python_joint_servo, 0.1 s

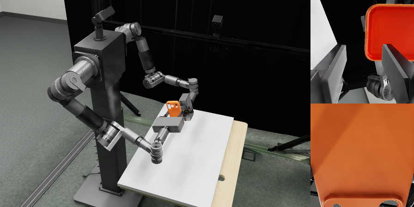R joints 130 -104 -52 -65 58 116 76, 485 -95 259, 1 100 0, -96 1 -27, 75. L joints -112 -97 112 -75 -89 67 6, 507 -22 178, -1 -100 0, -26 0 96, 29. Camera 870 -1474 1298, -28 78 -56, 94 34 0
right.servo_j([2.263, -1.816, -0.902, -1.132, 1.010, 2.019, 1.331])
right.gripper.move(0.075)
left.servo_j([-1.955, -1.686, 1.960, -1.313, -1.548, 1.171, 0.108])
left.gripper.move(0.029)

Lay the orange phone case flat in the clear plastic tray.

right.gripper.move(0.071)
left.gripper.move(0.030)
